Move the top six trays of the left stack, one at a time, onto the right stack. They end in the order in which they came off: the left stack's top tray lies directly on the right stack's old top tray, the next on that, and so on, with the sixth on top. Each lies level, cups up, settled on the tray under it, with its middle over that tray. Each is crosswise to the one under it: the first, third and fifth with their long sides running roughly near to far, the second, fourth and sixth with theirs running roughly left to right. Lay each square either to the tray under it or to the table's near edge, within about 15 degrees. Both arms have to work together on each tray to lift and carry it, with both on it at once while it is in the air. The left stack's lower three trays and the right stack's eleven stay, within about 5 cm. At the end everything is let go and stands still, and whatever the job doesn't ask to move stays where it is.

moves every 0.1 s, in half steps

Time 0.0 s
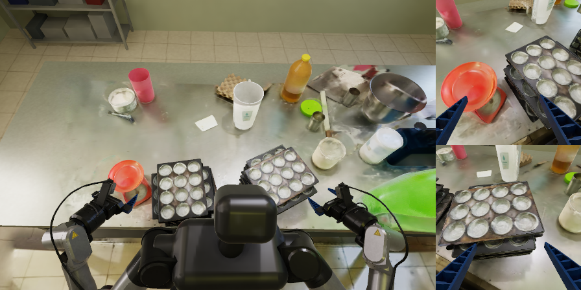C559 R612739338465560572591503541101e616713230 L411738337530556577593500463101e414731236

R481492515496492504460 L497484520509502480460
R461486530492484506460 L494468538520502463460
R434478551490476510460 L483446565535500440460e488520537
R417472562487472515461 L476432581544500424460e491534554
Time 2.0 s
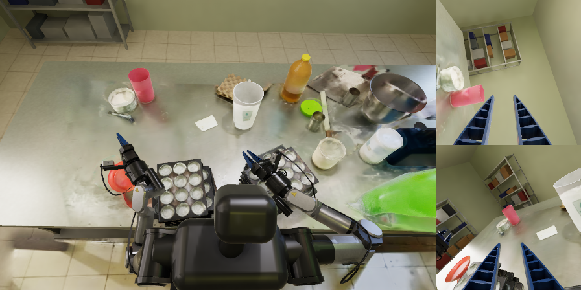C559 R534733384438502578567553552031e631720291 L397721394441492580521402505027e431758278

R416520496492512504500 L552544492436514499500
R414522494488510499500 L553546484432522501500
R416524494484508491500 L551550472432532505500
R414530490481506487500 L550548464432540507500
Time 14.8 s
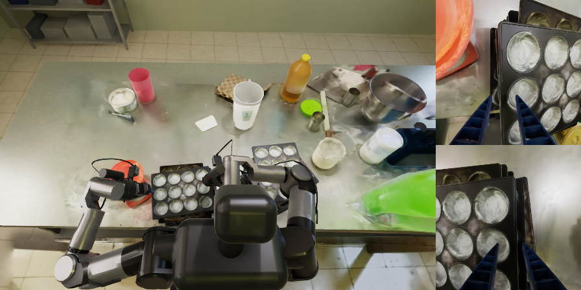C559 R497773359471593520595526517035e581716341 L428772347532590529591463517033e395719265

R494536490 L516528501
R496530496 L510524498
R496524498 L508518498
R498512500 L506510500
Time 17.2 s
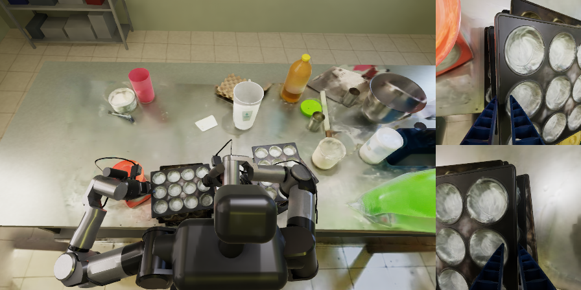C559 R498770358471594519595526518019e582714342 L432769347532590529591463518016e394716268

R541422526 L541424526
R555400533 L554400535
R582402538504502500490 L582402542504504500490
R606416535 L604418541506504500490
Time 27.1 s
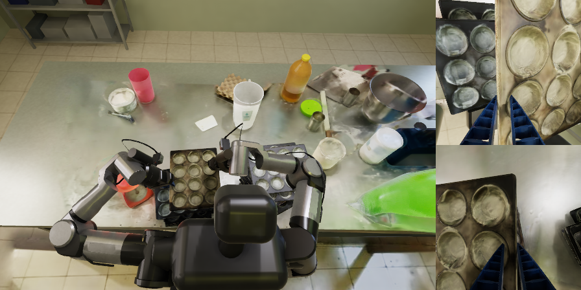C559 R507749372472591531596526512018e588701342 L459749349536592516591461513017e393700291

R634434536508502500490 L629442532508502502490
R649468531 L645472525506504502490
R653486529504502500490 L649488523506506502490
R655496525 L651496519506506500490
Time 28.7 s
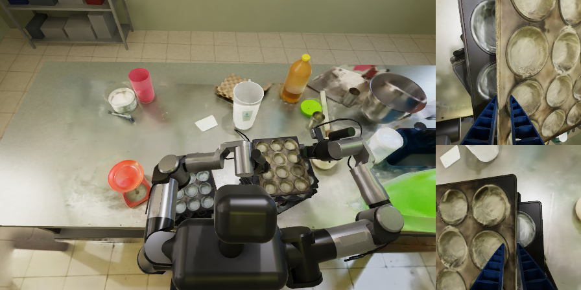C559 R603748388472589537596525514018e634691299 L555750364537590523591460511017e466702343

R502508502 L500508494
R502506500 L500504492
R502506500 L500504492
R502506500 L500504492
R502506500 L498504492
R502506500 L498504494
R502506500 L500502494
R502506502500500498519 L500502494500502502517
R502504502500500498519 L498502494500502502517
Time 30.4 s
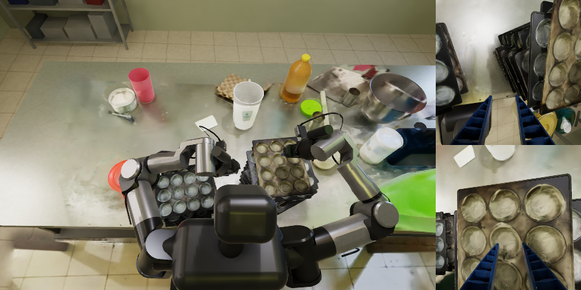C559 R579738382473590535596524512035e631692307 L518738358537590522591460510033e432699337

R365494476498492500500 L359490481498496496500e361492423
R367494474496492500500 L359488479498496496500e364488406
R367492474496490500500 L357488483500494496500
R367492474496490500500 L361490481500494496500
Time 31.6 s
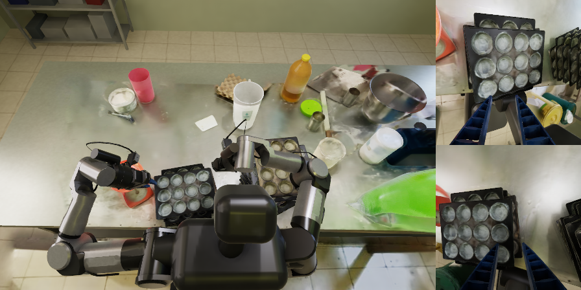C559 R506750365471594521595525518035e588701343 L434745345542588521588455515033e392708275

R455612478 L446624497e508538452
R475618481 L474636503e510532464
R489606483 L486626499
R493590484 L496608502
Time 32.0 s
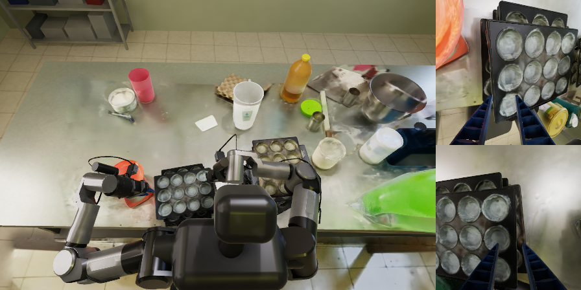C559 R502772363472594520595525519035e585712342 L429770345543588520587454517033e394717269

R494562490 L498576504
R496544492 L500552504
R494520496 L498522508
R496506498 L500506506
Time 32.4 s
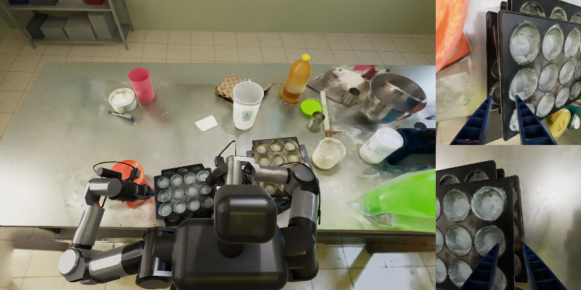C559 R501780361472594519595524519035e585716341 L429780345543588520587454517033e395721268

R496498500 L498498506
R496498500 L498498506
R496498500 L498498506
R496498500 L498498504
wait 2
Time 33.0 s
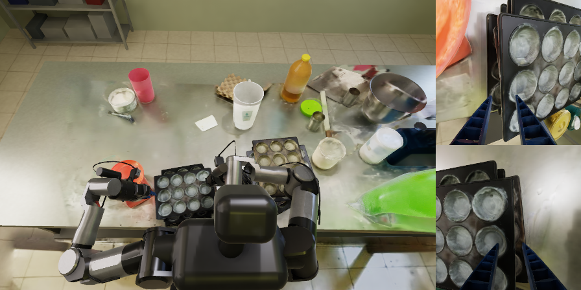C559 R501779361472594519595525519035e584717340 L428779346543588521587454517033e395721269

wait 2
R494514500 L508510506
R490526498500500502500 L515520513502498498500
R492536496 L520524511
R494536496498500502500 L516526505
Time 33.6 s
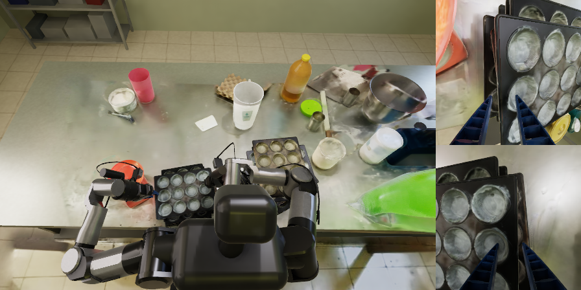C559 R499784361470593519594526519035e584719340 L431783347543588522587453517033e396723269

R496528496 L512522503
R500522498 L508516500
R500512500 L504508502
R502506500
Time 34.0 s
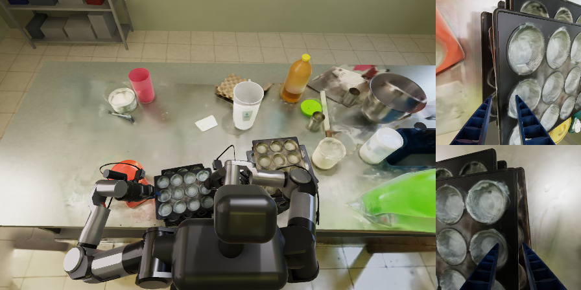C559 R498787361470593519594527519035e583721339 L432786348543587522587453517033e397725270

hold
hold
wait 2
R500500500500500500465 L500500500500500500467
R500500500500500500465 L500500500500500500467
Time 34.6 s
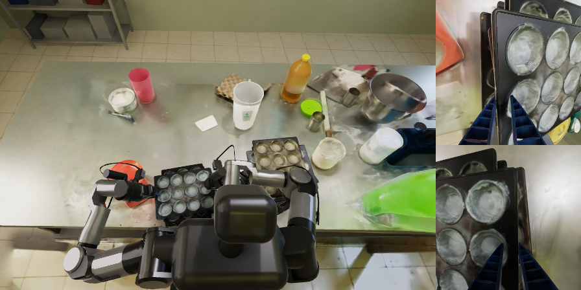C559 R498787361469593518594527519021e583721339 L433786348544587522586453517019e397725270

R502500500500500498479 L498500500500500500481
R502500500500500498480 L498500500500500500482
R502500500500500500480 L498502498500500500482
R502492500 L498492500
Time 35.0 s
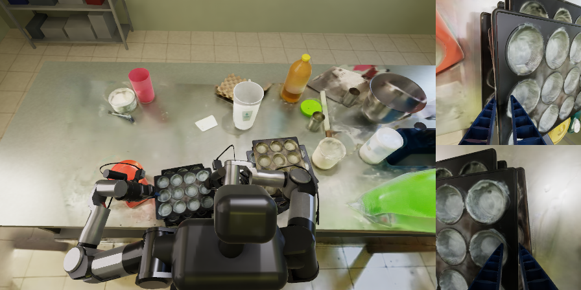C559 R498787361470593518594527520021e583721339 L433786348544587522586452517019e397725270

R502484500 L500484500
R502470502 L500470500
R502462504 L498462502
R500474504 L498474504
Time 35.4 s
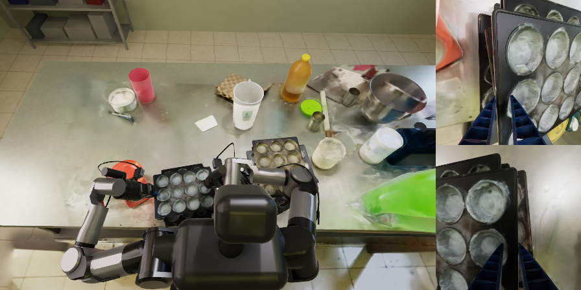C559 R498782360469593518594527520021e583719340 L433781347544587522586452518019e396723270

R502490504 L498490502
R502496502
R502496502
R502498502
R502498502
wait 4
R508476506 L506476504
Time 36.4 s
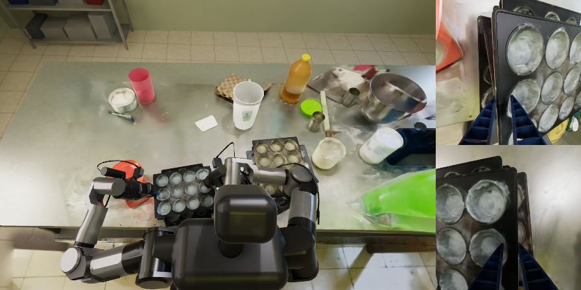C559 R499781360469594518594527520021e584717340 L433779348544587522586452518019e396722270

R514454511 L512454509
R521416519 L519416519
R529390521 L527392523
R535368530 L533370532
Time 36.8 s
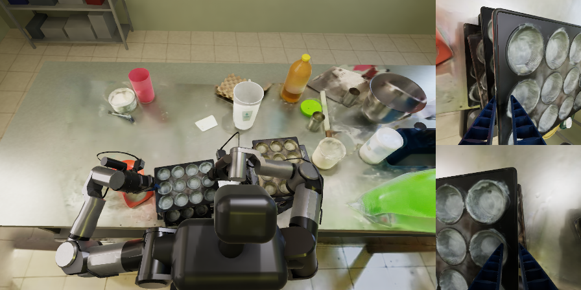C559 R504763363470594517594527519021e587708342 L438762350544587521586452519019e393714276

R539362528504502498490 L537364532504504502490
R567376531506504498490 L562380535506504502490
R593396530506504500490 L590400536504504500490
R621436526 L619440532504506500490
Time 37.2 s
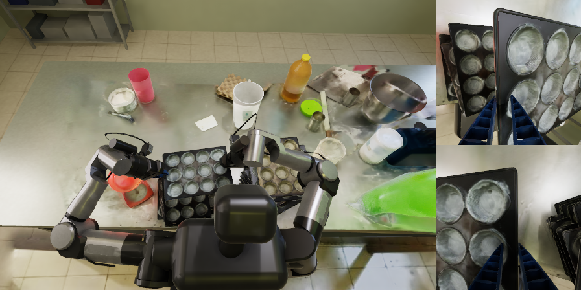C559 R516742368471594519595526518021e595697341 L450741356545587521586452517019e392702288

R637466524504504500490 L635468530506506502490
R645492519502506500490 L641490523504508502490
R647498517504506500490 L645496523504508500490
R647502517502506500490 L647500521504508500490
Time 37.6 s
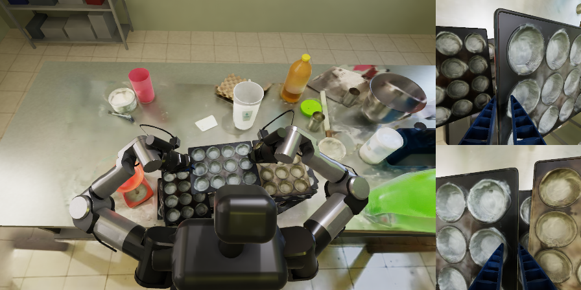C559 R548737372471593523595525518020e618693324 L482737363545586523586451514019e403702312

R649502517502508498490 L647500521504508500490
R647504517502508500490 L647500521504508500490
R649504519502506500490 L647500519502506500490
R649504519500506500490 L647498517
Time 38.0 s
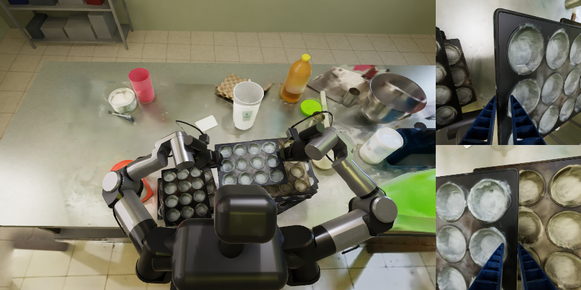C559 R578737376472593525596524517020e630688307 L511737368546586523586451511019e423704332

R647504519500506500490 L647498517502506502490
R639506519500506500490e514498465 L639502517
R631508518e509512482 L629504514
R601522517 L602518509
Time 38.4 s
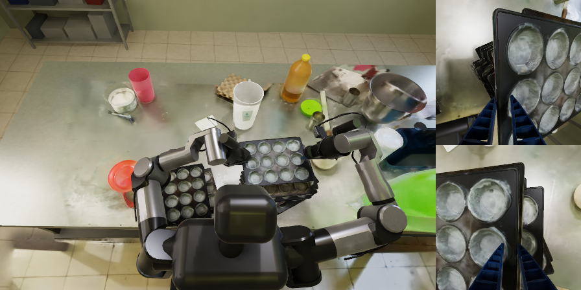C559 R605738379473593525596524515020e633687300 L538738372546586523587451509019e446704342

R577534514 L578530506
R540536508 L540534500
R514536505 L514532497
R502522504 L502520496
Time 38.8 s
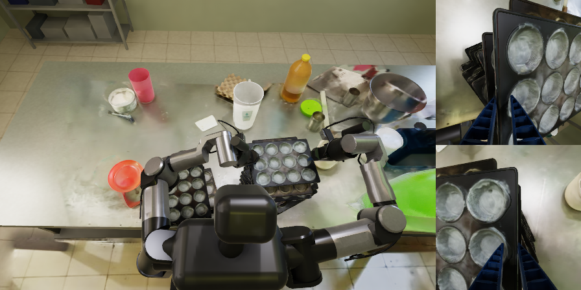C559 R613743380473593526596524514020e634688299 L546743373546586524587451509018e453706343

R500512502 L502510496
R500506502 L500504496
R500506502 L500504494
R500506502 L500504494
R500506502 L500504494
R500506502 L500504496
R500504502 L502502496
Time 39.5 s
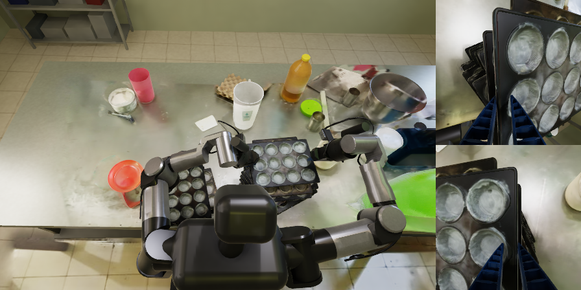C559 R613744380473593526596524514020e634688299 L546744372546586523587451508018e453706343

L502502496
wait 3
R500502500500500500514 L500500500500500500514
R500502500500500500511 L500500500500500500511
R506478502500500500509 L490480500500500498509
R508448502 L478458501
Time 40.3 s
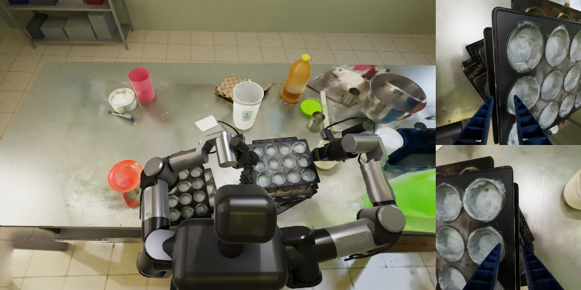C559 R614742380473593525596524513030e633688300 L544742371546586522587451508029e452705343

R462434504 L444444499
R414434500 L416444492
R372460494 L389464485
R356484491 L375482476502498500500
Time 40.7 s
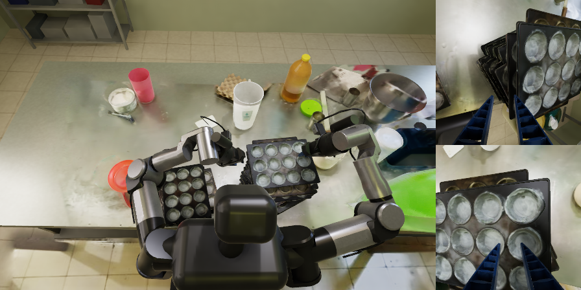C559 R596733379474593526596524511030e631687304 L526734368546586522587451508029e438703339

R348498489500492500500 L367494472500496504500
R348496489500492500500 L369496470
R344494489502492502500 L369498470498496502500e387486427
R346492489502492502500 L369500470498494504500e390478415
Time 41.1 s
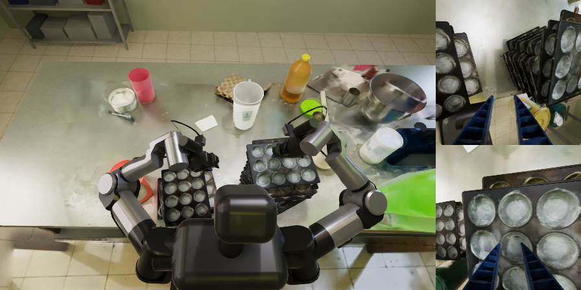C559 R566733377473593524596525513030e624692317 L500733361544587521588453510029e415702327

R348494487500492500500 L369498470498492506500
R346494487500492500500 L369498468498494506500
R344494487500490500500 L367500470498494506500
R346494487498490500500 L367502470498492504500
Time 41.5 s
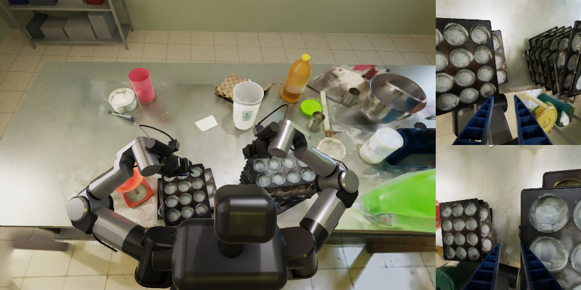C559 R535733375472593522596525516030e607694334 L473733354540589521589457513029e399699306

R348498487498492500500 L371516468498492504500
R351504485e390474549 L371530466496492506500
R359530483498494500500e396486535 L384558465496492506500
R368552488 L395578467496492506500e490556411
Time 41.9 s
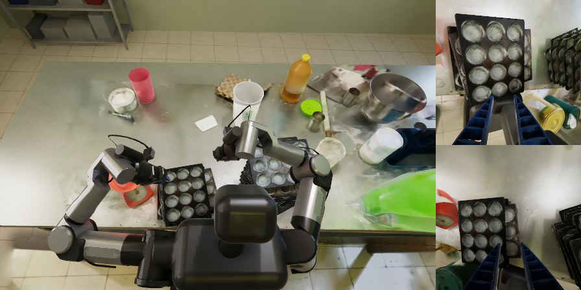C559 R506738373471593520595526518030e585693344 L449741347536591521590460516029e392702285

R396592487 L425604468496494504500e498558420
R421616486498496500500 L449620476496496502500
R457638486 L475628479
R477646487 L489630483
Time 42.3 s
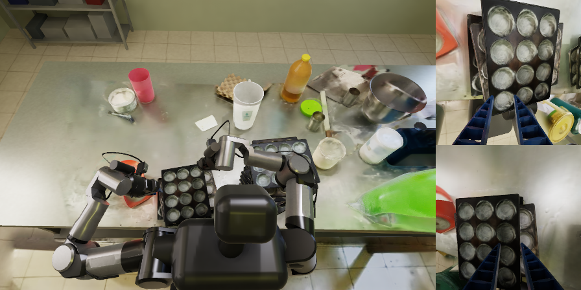C559 R491761372470593520595526520030e574704345 L439765343534592520591462518029e393714272

R493634488 L497612486
R497618488e495576482 L499594486e511526474
R496582492e497558484 L498568492e507514484
R496560490 L496548492
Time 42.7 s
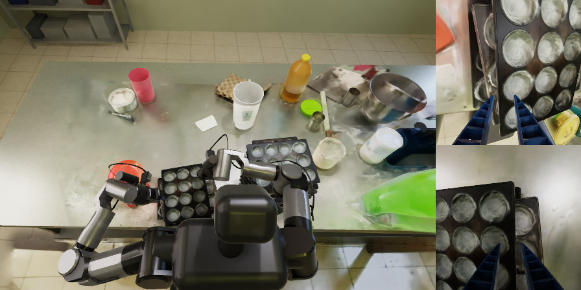C559 R491781370471594520595525520030e573716342 L439781341535592519590462519029e395720267

R498526496 L498522500
R500508496 L498508500
L496500504
L496500504
L496500502
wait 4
R496510498 L504512504500498502500
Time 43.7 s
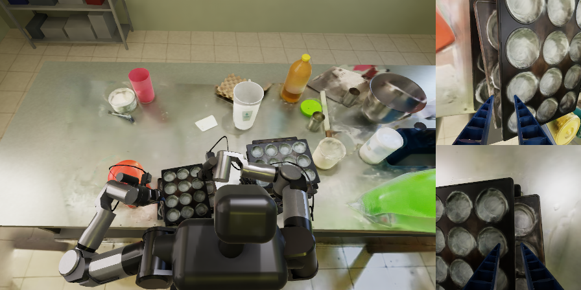C559 R490784370471594519595526520030e573718342 L439784341534592520591462519029e396722267

R492522494498500502500 L508526508500500504500
R494532494 L514530507
R498532496 L512528505
R498526498 L510522500
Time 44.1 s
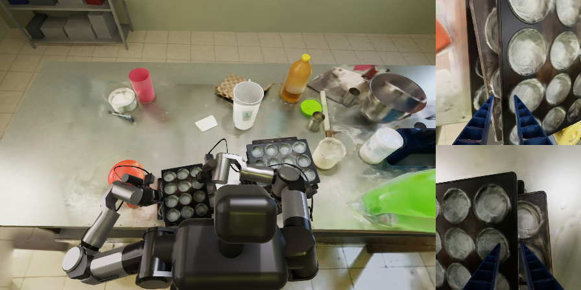C559 R488788369470594518594527519030e572720341 L440789342533592520591464519029e397724269

R500522498 L508516500
R500514500 L506508502
R502508500 L502504502
R502504500 L502502500
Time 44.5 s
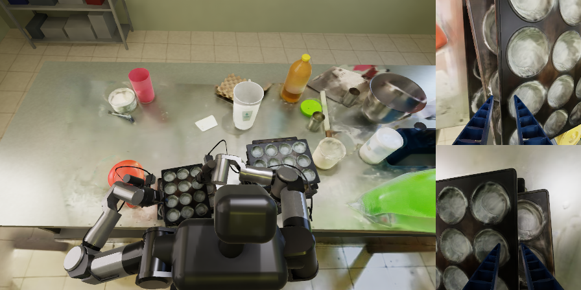C559 R488791369470594518594527519030e571721341 L441791342533592520591463519029e397725269

R502504500
R504504500
R502502500
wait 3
R502500500500500500470 L500500498500500500471
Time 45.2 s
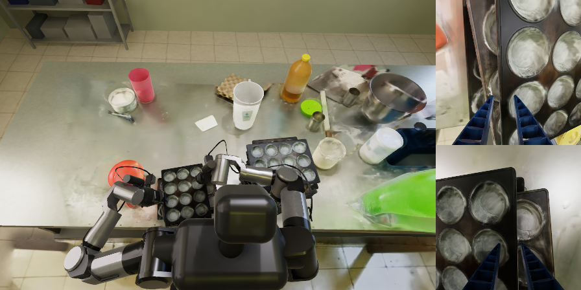C559 R488791369470594518594527519025e571722341 L442791343533592520591463519022e397725269

R502500500500500500470 L500500498500500500471
R502500500500500500482 L498500498500500500485
R502500500500500500482 L498500500500500500485
R502500502500500500482 L498500500500500500485
R502492502 L498492500
R502484502 L498484500
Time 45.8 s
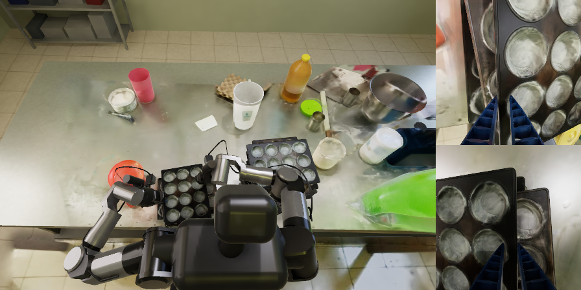C559 R488791368470594518594527519019e572722341 L442791342534592520591463519015e397725269

R502470502 L498470502
R502462502 L498462502
R500474504 L496474504
R500490504 L496492504
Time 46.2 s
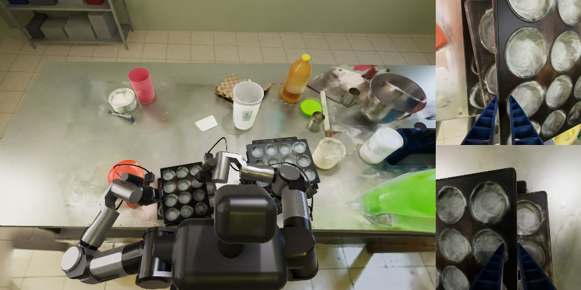C559 R488785368469594518594527520019e572719342 L442786342534592520591463519015e396723269

L498498500
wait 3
R502498502
hold
R510474506 L506476506
R518452509 L514452509
R527414519 L523414517
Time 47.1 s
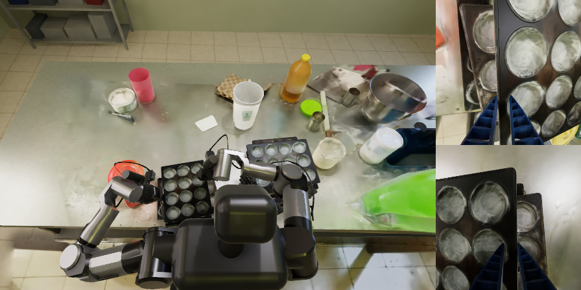C559 R491779369470594517594527519019e574715343 L444779343534592519591462520015e395720272

R537388522 L533390520
R545364528504502500490 L539368528
R547356526 L541362530504504502490
R561360529506502500490e534436502 L555364533506504502490
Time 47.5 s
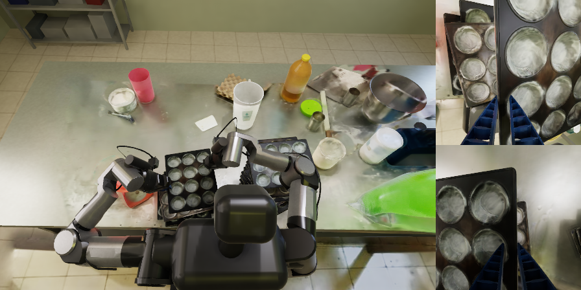C559 R500752373470594518595526519019e581702344 L454753347535592519591462519015e393708286

R573366527506504500490e542436496 L567372531506504502490e506402584
R601398527504504500490 L595402530506506502490e525418601
R623422528506504500490 L617428532506504502490
R643460523504506498490 L637462526504506502490
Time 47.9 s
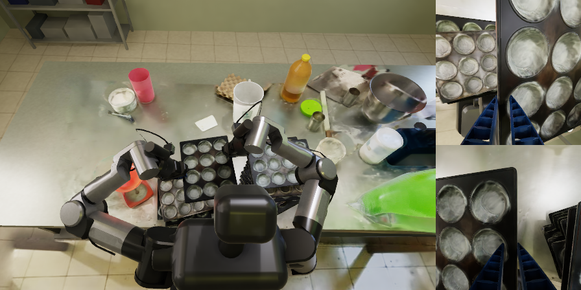C559 R522733378471593521595526518019e595693340 L474735353535591521591462517015e400696307

R649486521504506500490 L643484525504508502490
R653500519e609488431 L647498521504508500490
R653502519502506500490e598484426 L647500521504508500490
R653502519502508498490 L649500519502506500490
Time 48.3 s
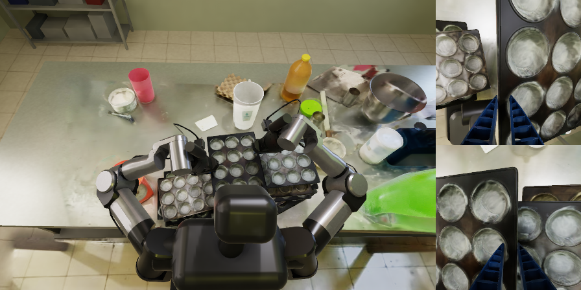C559 R552732382472593524595525517019e616691327 L504734359536591522591461513015e421697331

R651502519500506498490 L647500517e627474572
R651502519500506500490 L647498517502504502490e630470556
R651502521502506502490 L647498519
R645504519 L641502517
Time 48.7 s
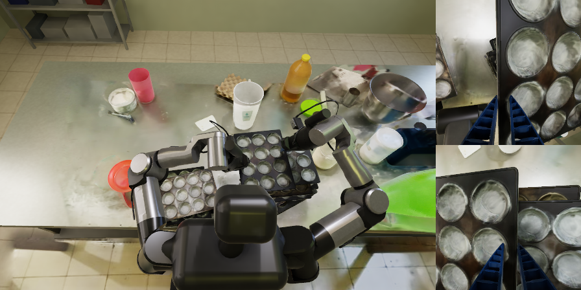C559 R583732385472593525596524516019e626689315 L534734363535591523592461511015e447693342

R635506518 L633504514500504500490
R607518515 L606516511
R581530514 L580528506
R542534510 L542532500
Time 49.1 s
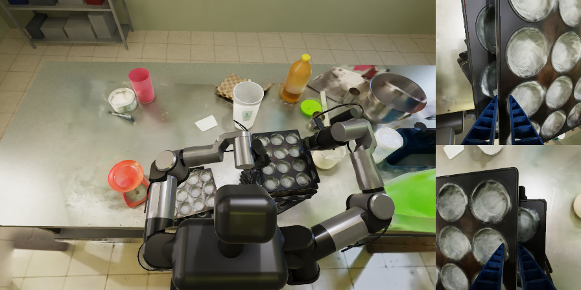C559 R602736388472593525596525515019e629689310 L554738366536591523592461510015e465693344

R516534505 L514532497
R502520504 L502520496
R502508502 L502508494
R502504502 L500506494
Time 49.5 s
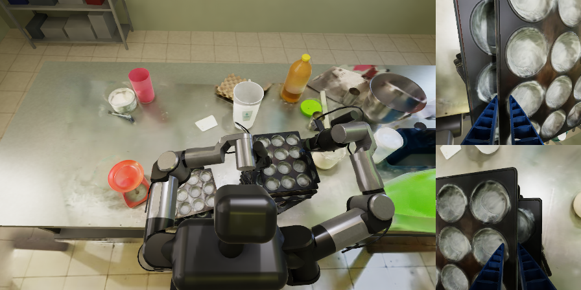C559 R603739388472593525596525514019e629689310 L555741366536590523591461510015e466694343

R502504502 L500506494
R502504502 L500506494
R502504502 L500504494
L500504494
L500504494
R502504502500502498521 L500504494498500500522
R502502502500502498521 L500504494498500500522
R506478502500500500518 L490480496498500502518
R508452500 L480456495
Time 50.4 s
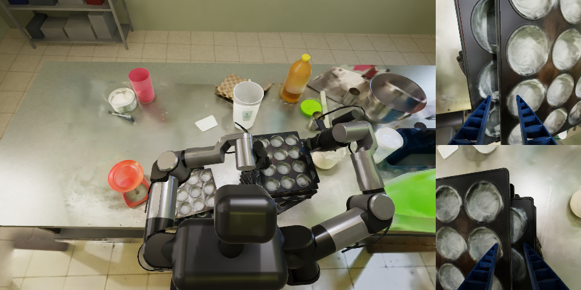C559 R605736388473593525596524514039e629689310 L553739365535591521592463511036e464693343

R458440498 L442440495
R408442492 L406440490
R373466482 L378466490
R359484475502494498500 L366488490502498500500
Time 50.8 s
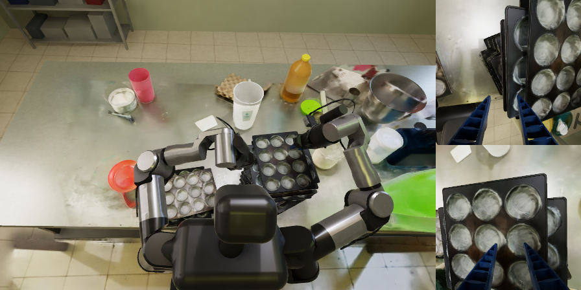C559 R587728385473593525596524512040e626687314 L532731362534591522592463511037e448690342

R353496469502492494500 L358502489502496504500
R351496469502492494500 L358502487502496504500
R351494467500490492500 L358502487500494506500e377488440
R351494467500490490500 L358502489500492508500e381480428
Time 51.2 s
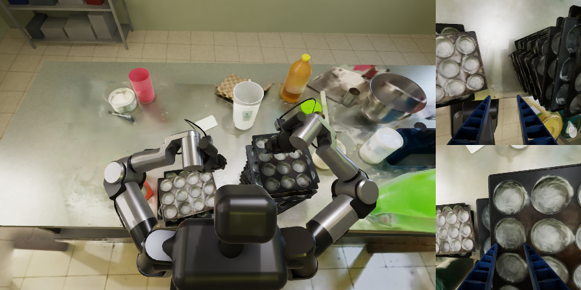C559 R558728379478595524597519514040e617688325 L503732359529593522594468514037e423690332

R351492469502490490500 L358502489502492508500
R351494469502488490500 L358502487502492508500
R351494467502488490500e389462561 L358502487500490508500
R353494465502490490500e380452550 L358504487500490510500
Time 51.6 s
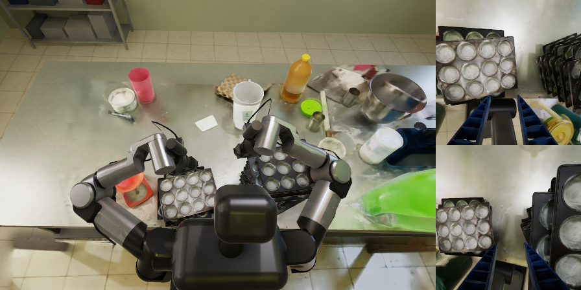C559 R529728372483596523597513519040e597685339 L473733356521595523595474518037e404686313

R359510467503492488500 L358516487502490510500
R361530469503492488500 L361526485502490510500
R391574473500492490500 L373556480500490510500
R415606476500492490500e421522512 L385582479500490510500
